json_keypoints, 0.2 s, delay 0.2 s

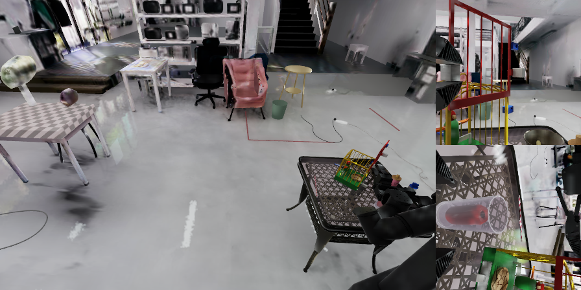R 263 -39 82, 63 69 -35, 74 -67 0, 77. L 416 42 244, 81 -58 0, 0 0 -100, 22. Camera -163 1197 1055, 77 -23 -59, -29 -96 0
{"right": {"points": [187.7, -122.0, 124.3, 227.4, -6.0, 82.4, 299.5, -71.6, 82.4]}, "left": {"points": [318.2, 111.5, 243.8, 415.6, 41.5, 223.0, 415.6, 41.6, 264.9]}}

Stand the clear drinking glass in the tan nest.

{"right": {"points": [188.2, -123.4, 113.4, 226.9, -6.9, 71.8, 299.9, -72.0, 72.5]}, "left": {"points": [318.1, 111.4, 243.9, 415.6, 41.6, 233.9, 415.7, 41.6, 253.9]}}
